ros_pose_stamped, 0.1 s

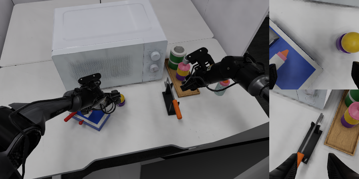R 288 -253 202, 50 21 -84, 37 -93 0, 40. L 323 79 93, 42 -6 -91, 10 -99 11, 99. Camera -142 37 796, 58 -12 -80, -19 -98 0
right_pose: {position: {x: 0.2879, y: -0.2529, z: 0.2023}, orientation: {x: -0.941, y: -0.182, z: -0.279, w: 0.056}}
right_gripper: {position: 0.0395}
left_pose: {position: {x: 0.3232, y: 0.0788, z: 0.0927}, orientation: {x: 0.975, y: 0.060, z: 0.211, w: 0.043}}
left_gripper: {position: 0.0992}

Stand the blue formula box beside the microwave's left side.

right_pose: {position: {x: 0.2881, y: -0.2527, z: 0.2024}, orientation: {x: -0.941, y: -0.182, z: -0.279, w: 0.057}}
right_gripper: {position: 0.0403}
left_pose: {position: {x: 0.3182, y: 0.0830, z: 0.0961}, orientation: {x: 0.969, y: 0.155, z: 0.192, w: 0.021}}
left_gripper: {position: 0.0998}
